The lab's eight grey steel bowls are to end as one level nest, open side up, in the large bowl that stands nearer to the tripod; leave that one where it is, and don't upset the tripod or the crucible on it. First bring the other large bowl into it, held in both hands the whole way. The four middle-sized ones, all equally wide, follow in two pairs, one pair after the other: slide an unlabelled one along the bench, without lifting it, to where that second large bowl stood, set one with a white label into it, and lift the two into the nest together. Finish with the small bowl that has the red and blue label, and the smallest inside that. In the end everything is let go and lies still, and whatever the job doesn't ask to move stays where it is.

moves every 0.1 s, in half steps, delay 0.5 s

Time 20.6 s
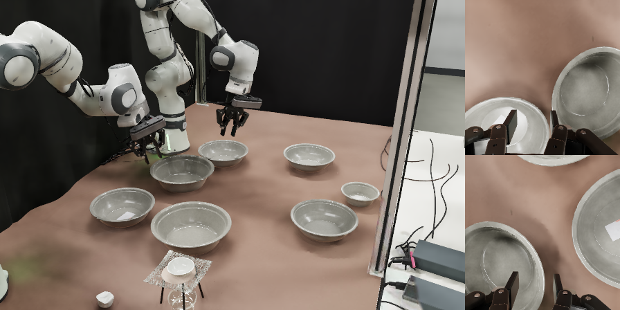C525 R428671609521597512416524451045e362556507 L494668653477597491415475453045e427544723

R496508530503508496500 L474522489494506501500
R499506526501508496500 L478518490496506501500
R504504523501508496500 L479514490496504501500
R502504523501508496500 L479514490496504501500
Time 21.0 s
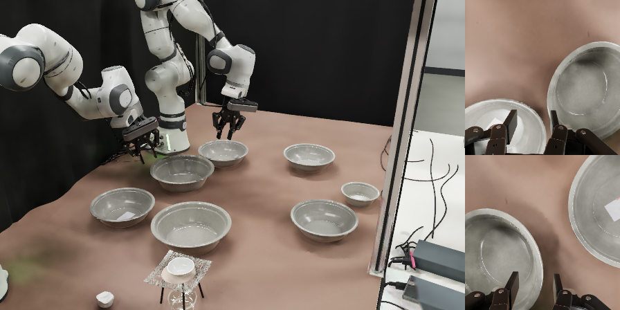C525 R423674615523597512414526457045e362558511 L490671652475596490414474456045e427544723

R500506522501506496500 L479514490496504501500
R498506522501506496500 L479516490496506501500
R498506520501506496500 L479516490496506501500
R501504516501506496500 L483512491496504501500
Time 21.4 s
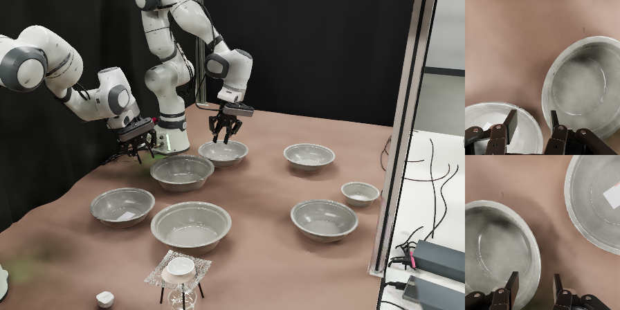C525 R421676619524596512413527459045e362559514 L487675651474596490413472459045e428544722

R506502513 L487508492
R508500510 L489504492
R511498508 L491502492
R511498508 L491502492
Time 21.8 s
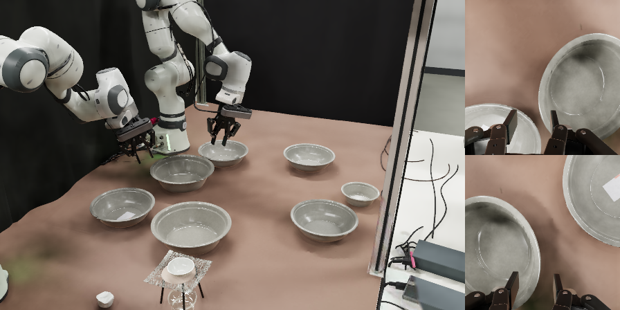C525 R419677621525596512412528461045e363560515 L485677651473596490412471461045e429544722

R511498508 L493502495
R507500507 L494500497
R503500505e494502511
hold
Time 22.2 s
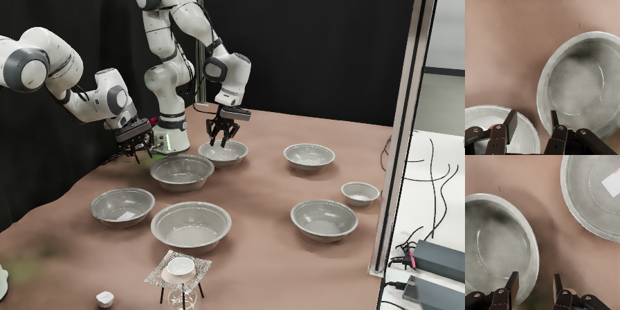C525 R418678622526596512412529462045e362561516 L484678651472596490412471462045e429544721

hold
hold
hold
hold
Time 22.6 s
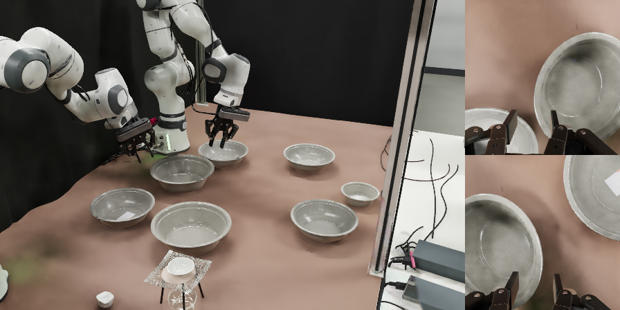C525 R419677623527595512412530463045e362561517 L483678650472595489412470463045e429544721

hold
hold
hold
hold
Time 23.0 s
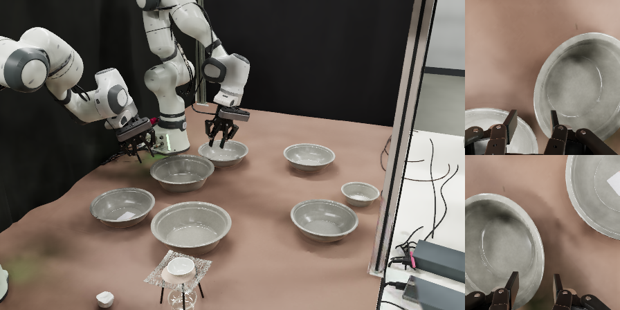C525 R420678623528595512412530463045e362561518 L483678650472595489412470463045e429544721

hold
hold
hold
hold
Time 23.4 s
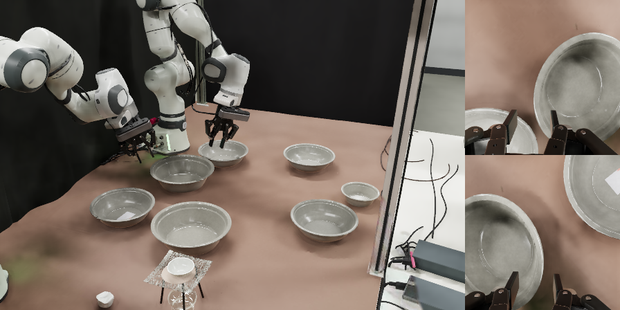C525 R420678623527595512411530464045e362561518 L483678650472595489412470463045e429544722

hold
R506518501 L494522497
R511540504 L487542495
R517566509 L479568492
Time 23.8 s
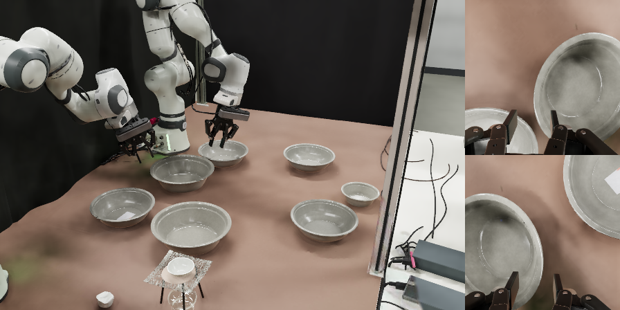C525 R420678623527596512412530464045e362561518 L483678650473595488412470463045e429544722

R521588516 L476586489
R524594525 L476594487
R527594530e531556553 L476596485
R523574531e519548548 L484576487
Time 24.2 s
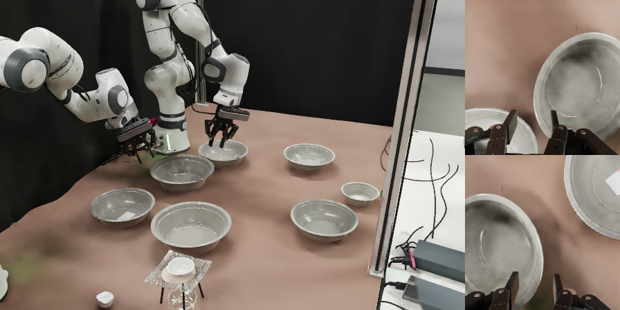C525 R420678623527596511412529463045e362562518 L483679650473596488412470463045e429544721

R519554530 L490558488
R511538527 L496542489
R510528524 L498532489
R508520520 L498524487
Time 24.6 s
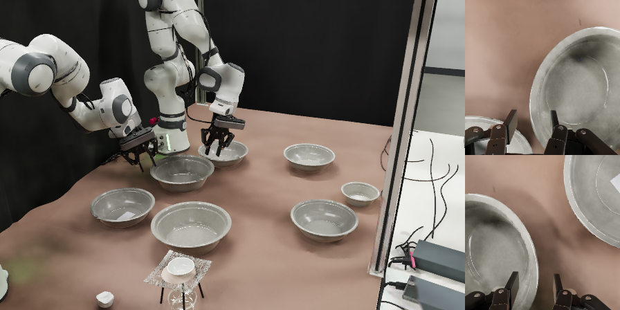C525 R422688622526596510412528462045e365565521 L479689649474596488412471463045e433544717

R507516518 L500516488
R505514515 L500512490
R503514515 L502510490
R502512513502502500460 L502508490500502500460
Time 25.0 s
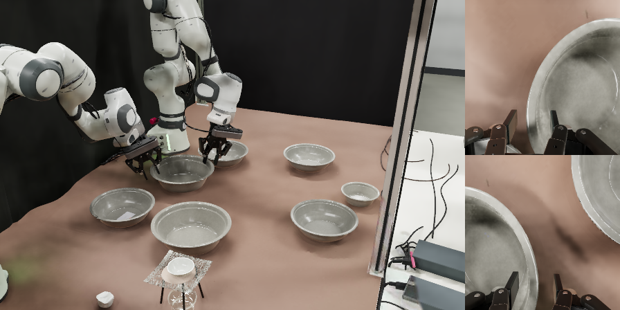C525 R424696624527596510412529461045e366570526 L477697649473596488412471462045e439545712

R502510509502502500460 L502508490500502500460
R503504505500500500460 L502508490500502500460
R502500502500500498469 L502506490500500502468
R500498500500500498479e493498503 L503504493500500502477
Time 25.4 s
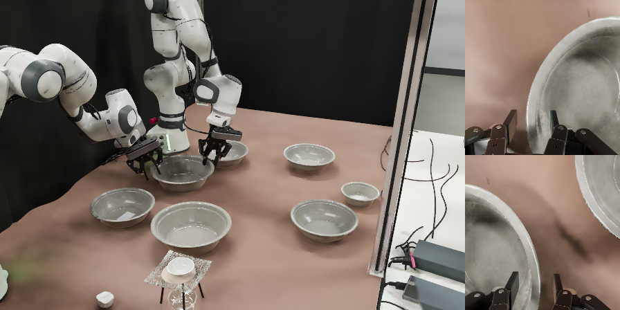C525 R425697625527596511412529462045e367571527 L477698649473596489412471462045e440545710

R498498498500500500485 L501502494500500502486
R498498498500498500485 L501502496500498502486
R498498498500498500485 L501502496500498502486
hold
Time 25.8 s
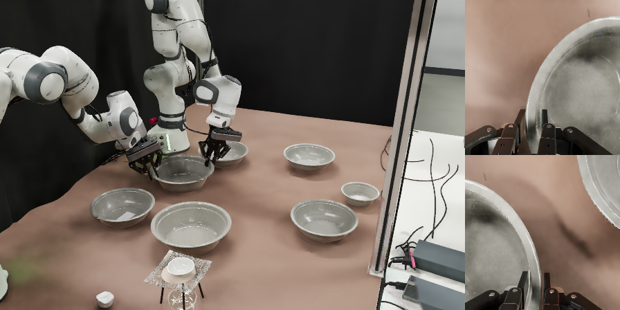C525 R425698626527596511412529463018e368572528 L477699648473596489412471463019e441545710

hold
hold
hold
R498482498 L500486498
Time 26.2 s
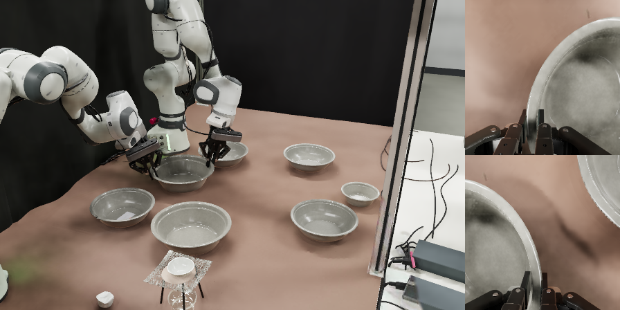C525 R425698626527596511412529464015e368572528 L477699648473596489411471464015e441546709

R498464498 L500468498
R498442498 L500446498
R498420498 L500422498
R500402498 L500404498
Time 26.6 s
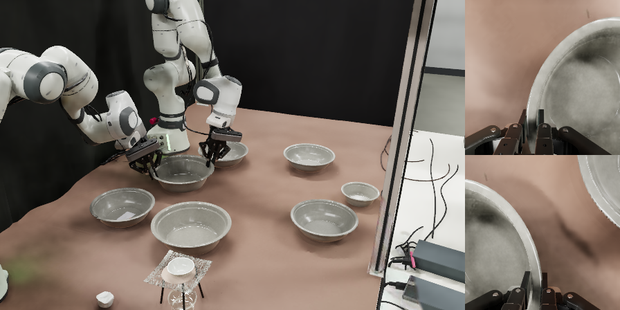C525 R425698626528595511412530464015e367572528 L477699648473596488411471464015e441546710

R498394498 L498392500
R496402499e469458470 L495398503
R496414499e473464472 L493408505504494499490
R496438499 L493434505504494499490
R496460499 L495454505504494499490
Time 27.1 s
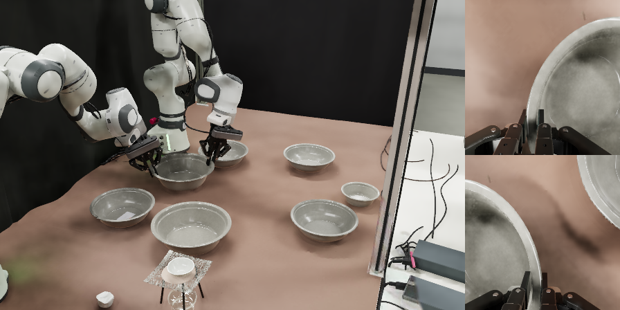C525 R425693626527596511411530465015e366570527 L477694647472595488411470465015e438545712

R498476502 L495470505504494499490
R498482502 L495478507504494499490
R497484504 L495480507504494499490
R497484504 L495480507504494499490
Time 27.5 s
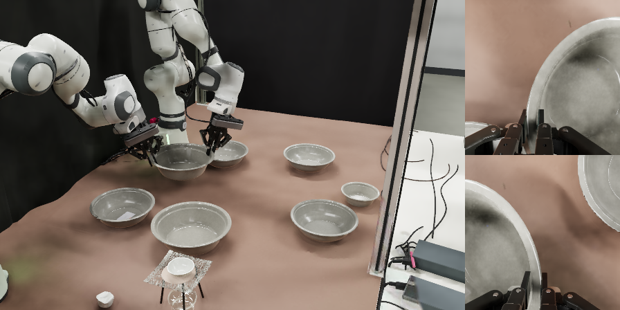C525 R425682626527596511411530465015e363566524 L477684647472595487411469466015e432544719

R498486502 L497480506504494499490
R498486502 L497482506504496499490
R498488502 L497484506504496499490
R498488502 L497484506504496499490
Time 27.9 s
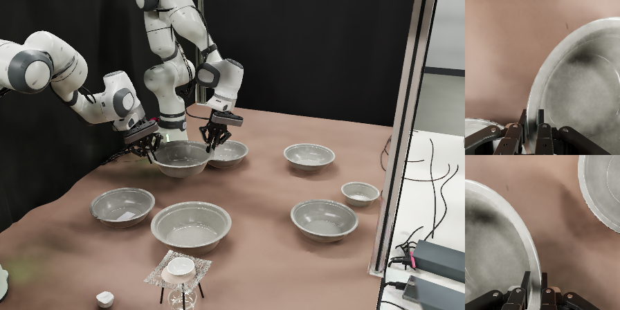C525 R425681626527595511411530465015e362565523 L477682647472595487411469466015e430544720

R498488502 L497484506504496499490
R498490500 L497486504
R498492500 L497490504
R498494500 L498492502
